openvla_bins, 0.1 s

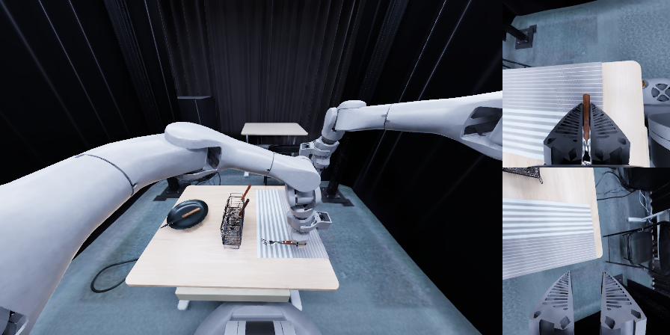R 312 42 747, 3 63 78, 15 -77 62, 73. L 200 322 601, 17 75 64, -2 65 -76, 15. Base. Camera 626, 0 -87 -50

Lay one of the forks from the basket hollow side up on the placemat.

128 128 128 128 128 128 158 125 134 132 128 127 129 0 128 128 128
